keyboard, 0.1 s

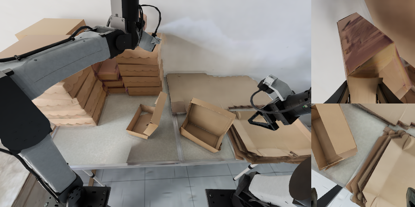R 342 361 289, -27 87 40, 84 1 54, 94. L -96 176 581, -9 17 98, -48 86 -19, 29. Camera 572, -2 72 70, 100 3 0

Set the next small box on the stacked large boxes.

R> x1 L> d3 f1 j1 x3
